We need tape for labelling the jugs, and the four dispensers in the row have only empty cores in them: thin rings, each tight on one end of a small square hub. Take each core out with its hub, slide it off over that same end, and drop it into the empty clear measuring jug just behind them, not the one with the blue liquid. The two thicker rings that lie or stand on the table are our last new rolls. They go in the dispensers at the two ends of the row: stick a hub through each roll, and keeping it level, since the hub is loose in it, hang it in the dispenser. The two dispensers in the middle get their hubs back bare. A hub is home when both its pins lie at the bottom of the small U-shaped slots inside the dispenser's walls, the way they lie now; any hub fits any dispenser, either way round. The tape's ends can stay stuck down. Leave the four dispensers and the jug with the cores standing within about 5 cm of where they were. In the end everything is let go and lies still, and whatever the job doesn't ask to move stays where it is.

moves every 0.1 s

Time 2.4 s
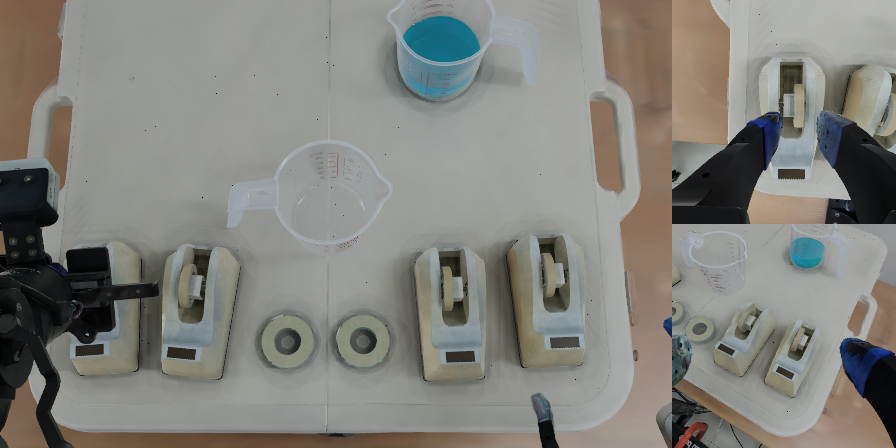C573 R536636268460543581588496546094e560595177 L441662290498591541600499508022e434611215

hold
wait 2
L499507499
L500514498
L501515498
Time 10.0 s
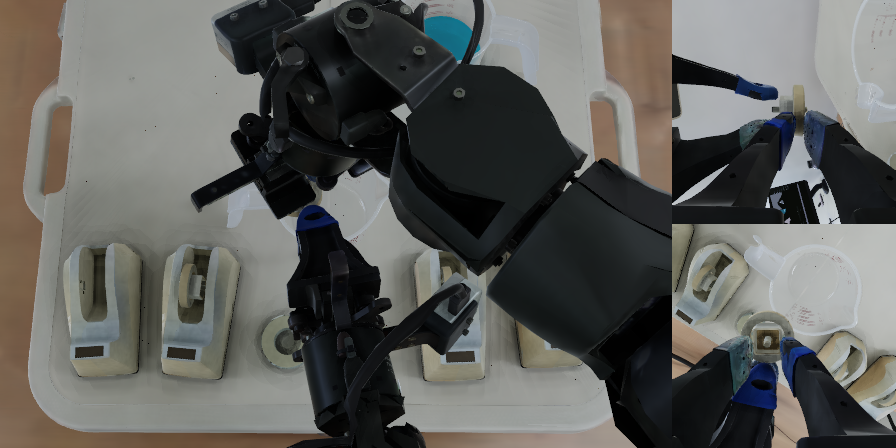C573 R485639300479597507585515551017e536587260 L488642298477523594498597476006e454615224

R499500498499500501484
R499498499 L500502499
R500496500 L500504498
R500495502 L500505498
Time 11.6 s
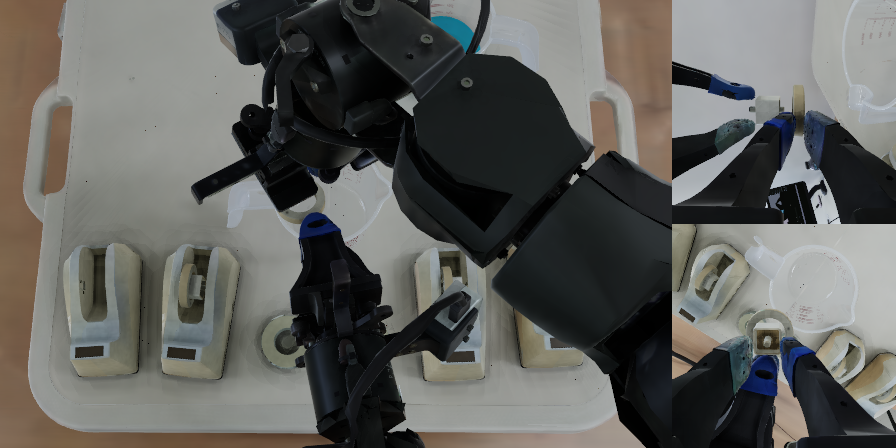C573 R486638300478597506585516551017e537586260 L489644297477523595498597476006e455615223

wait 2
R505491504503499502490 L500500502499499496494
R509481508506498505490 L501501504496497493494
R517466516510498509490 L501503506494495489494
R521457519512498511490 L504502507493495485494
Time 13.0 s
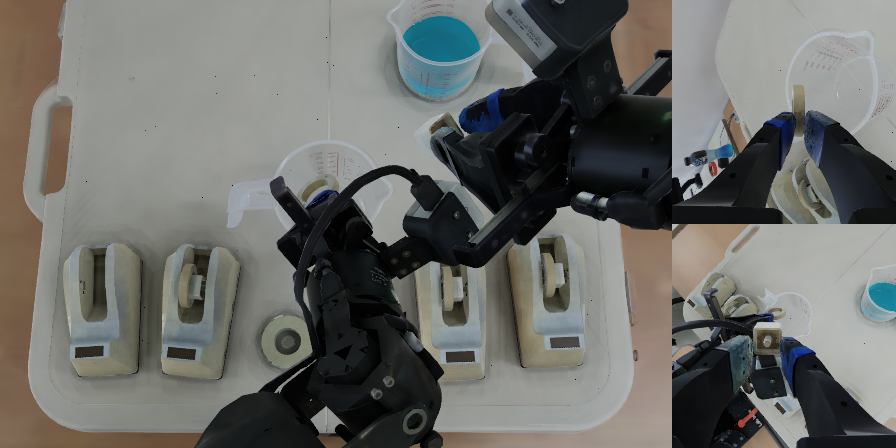C573 R509607296438567541570523568017e576586236 L491651302483563576551571452006e458614228

R534500454511497511490e535476427 L500499507492494486494
R533502453509498511490 L502499507492494485494
R532505455507497508490 L502498507493494484494e495496512
R529506456506496506490 L503498506493494484494e493495513
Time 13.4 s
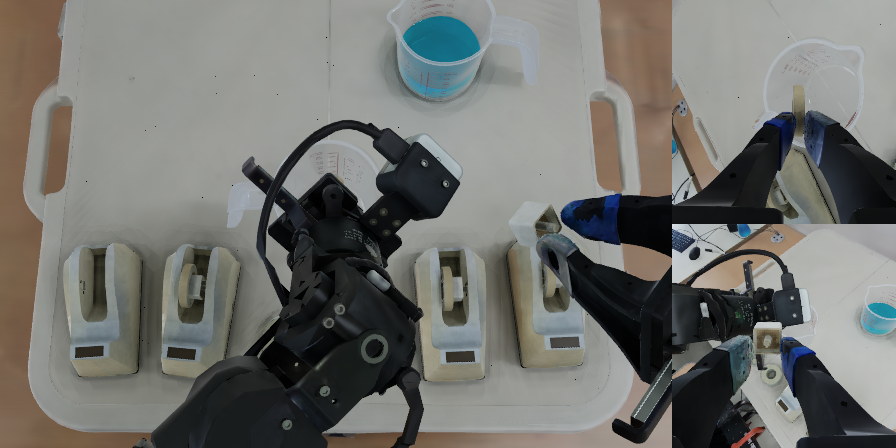C573 R523603279425542552563520575017e588563212 L492652303494577564571548448006e458613231

R522509465503497503490 L499497508494494488494
R516509475499499501490 L500499506494494488494
R506503489 L500499505496496491494
R502502496 L500500504497498494494e492496508
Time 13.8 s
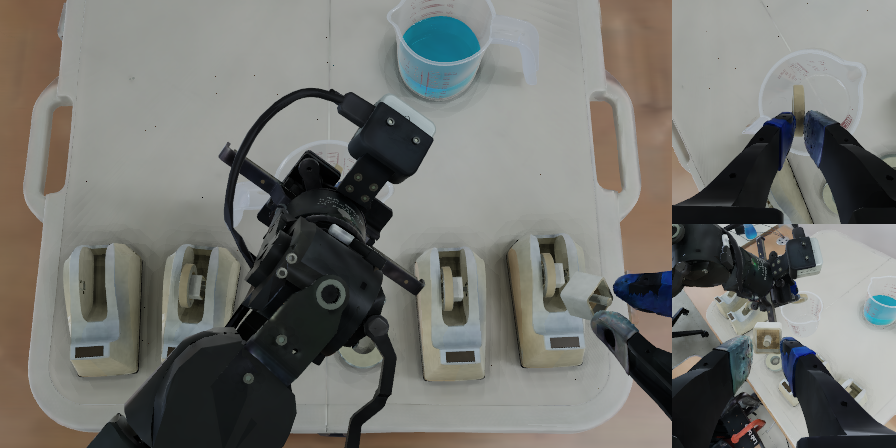C573 R528605271424539551562520576017e586547212 L493652305503582557581532451006e457612233

L500500502e492496508
L496498504
hold
hold
hold
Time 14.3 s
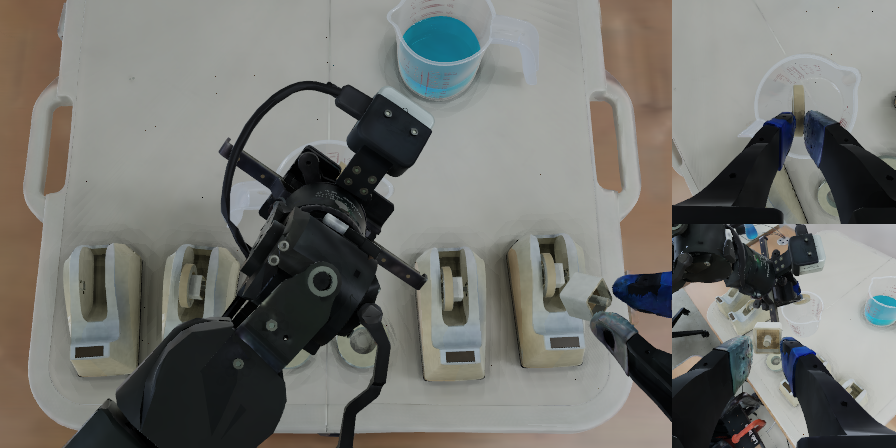C573 R528605271424539551561520576017e586547212 L493652306504582557581530450006e456611235

hold
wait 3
L498511500
L495522501
L495518499499500501520
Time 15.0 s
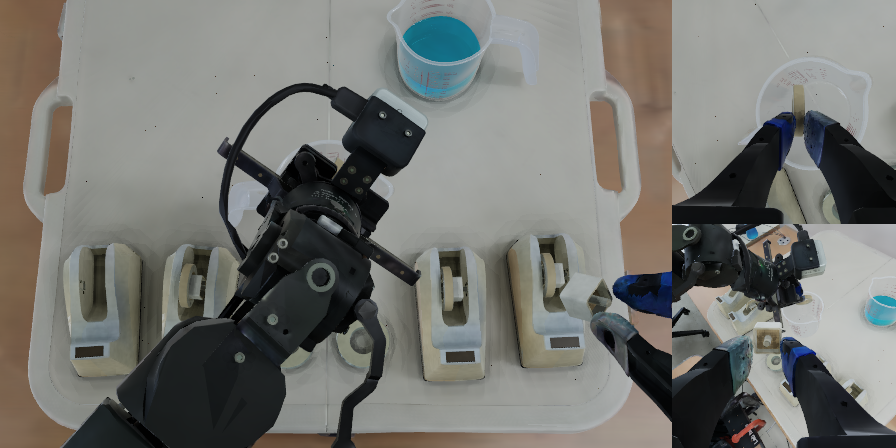C573 R528605271423539551561520577017e586547212 L492655307503581558581532451009e455611235

L498509497499499501520
L501502498500500500514
L502502498
L503502498
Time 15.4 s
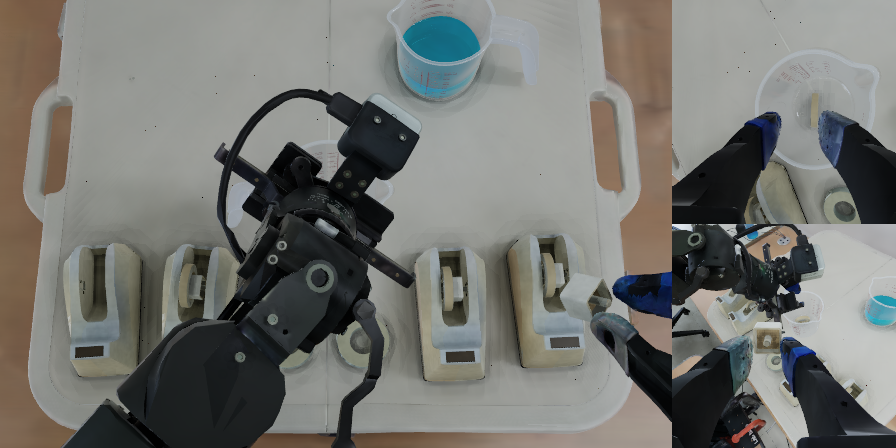C573 R528605271423539551561520577017e586547212 L491656307503581558581532451025e455611235

L503501498
L501501498
L501489498
L501476499
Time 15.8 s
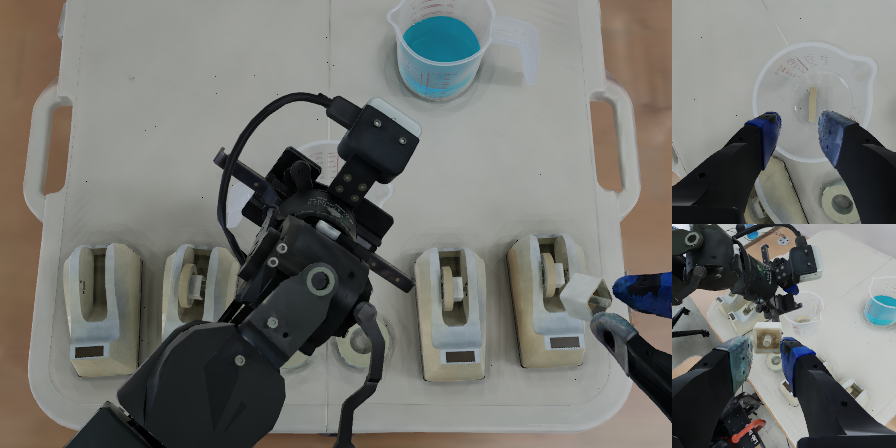C573 R528605271423539551561520577017e586547212 L491656306502583556581532451025e455612235

L500468495499505498500e482496506
L495468489497510497500e474495505
L491483485496514498500
L492499481495515497500
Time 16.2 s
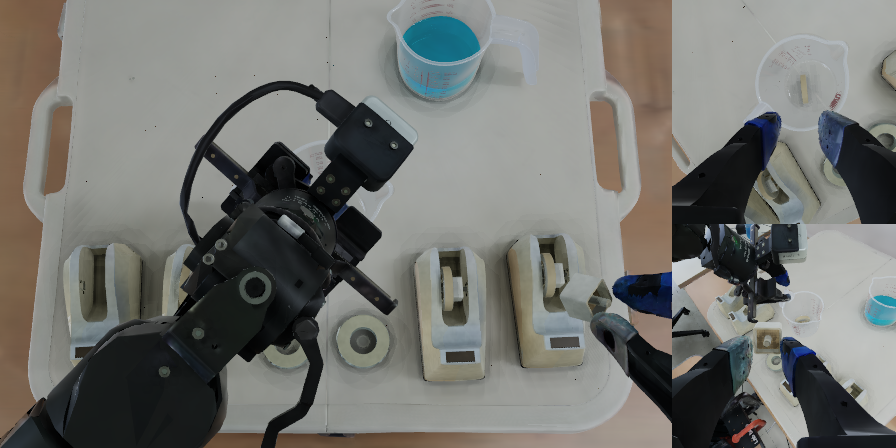C573 R528605271423539551561520577017e586547212 L490647300514586549573525437025e446610235

L489510477493515497500
L489512476492515497500
L490511477493515497500
L490512478493515497500
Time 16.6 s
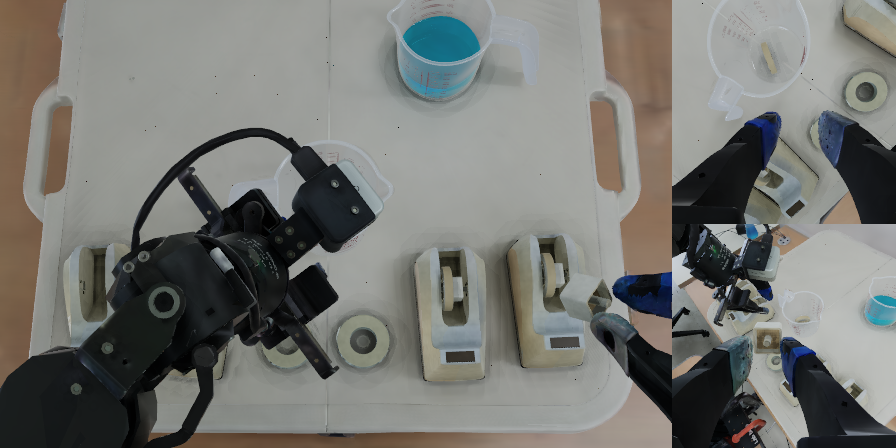C573 R528605271423539551561520577017e586547212 L487653289527590534557513419025e438610230

L489515477493515497500
L489517477493515497500
L489526478493513498515
L490535481493512498515
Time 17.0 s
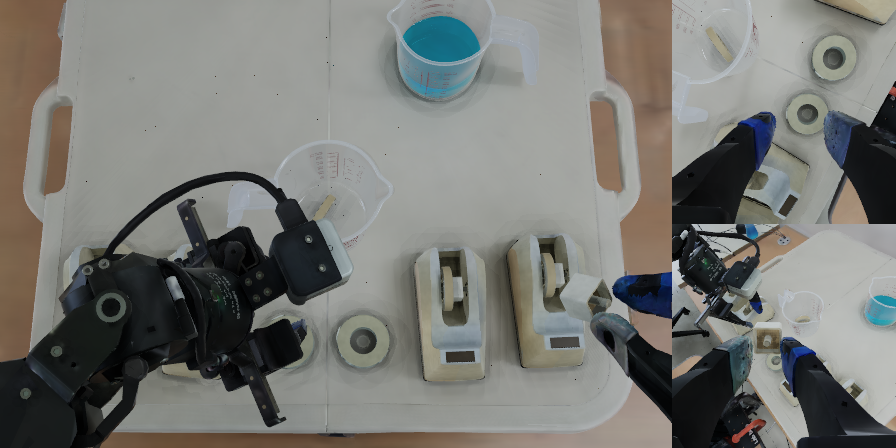C573 R528605271423539551561520577017e586547212 L485660281539590519539503408035e432608228

L492538486495507500521
L493536493497502501515e500498506
L498525496498501500512e499497509
L498516500499501501506
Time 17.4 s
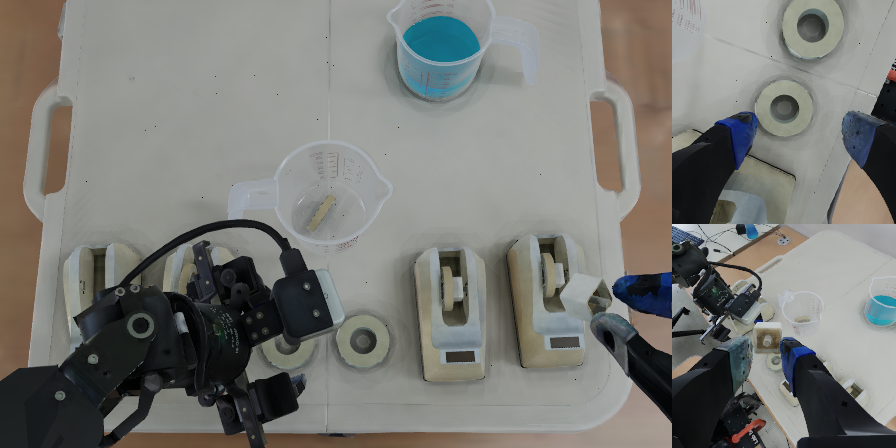C573 R528605271423539551561520577017e586547212 L483673275540591512533498406054e432608228

L498505505
L498501504
L502498502
L502498502
L502498502
L502499502
L502499502
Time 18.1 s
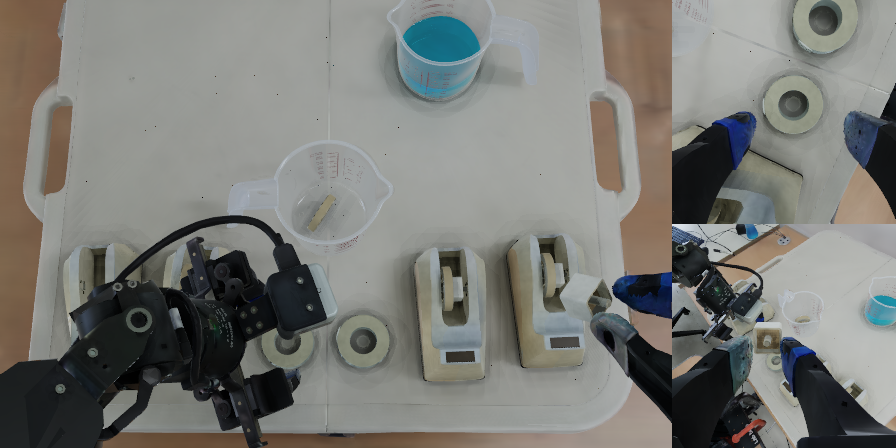C573 R528605271423539551561520577017e586547212 L482674277539591513534498406057e432607229

hold
hold
hold
L499508501501504500500
L498515502501508500500
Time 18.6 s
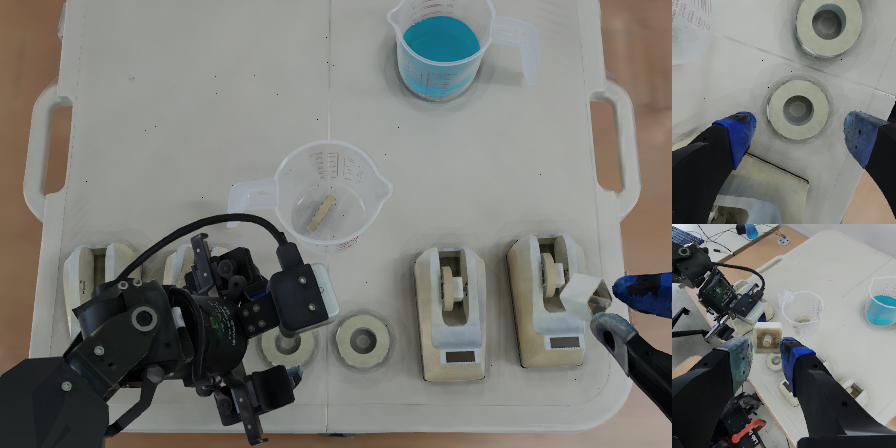C573 R528605271423539551561520577017e586547212 L482676278540591513530500405057e432607230

L497518500499507501500
L498516501499505501500e504496514
L499513500e502495513
L497510500
